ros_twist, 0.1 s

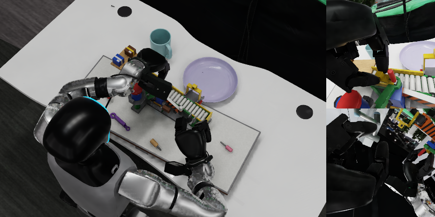R 306 -107 184, 88 28 -39, -2 83 55, 22, tips -9 69 131, -7 101 128, -48 45 62. L 373 72 178, -1 1 -100, -95 31 1, 11, tips 6 -81 128, 8 -94 127, -40 -46 63. Camera -286 -384 1383, 42 27 -86, 55 -84 0

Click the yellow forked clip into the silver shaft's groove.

right_twist: {linear: {x: 0.000, y: 0.000, z: 0.000}, angular: {x: 0.00, y: 0.00, z: 0.00}}
right_gripper: {position: 0.019}
right_thumb: {thumb_x: 0.000, thumb_y: 0.000, thumb_z: 0.000}
right_index: {index_x: 0.000, index_y: 0.000, index_z: 0.000}
right_middle: {middle_x: 0.000, middle_y: 0.000, middle_z: 0.000}
left_twist: {linear: {x: 0.000, y: 0.000, z: 0.000}, angular: {x: 0.00, y: 0.00, z: 0.00}}
left_gripper: {position: 0.000}
left_thumb: {thumb_x: 0.000, thumb_y: 0.000, thumb_z: 0.000}
left_index: {index_x: 0.000, index_y: 0.000, index_z: 0.000}
left_middle: {middle_x: 0.000, middle_y: 0.000, middle_z: 0.000}
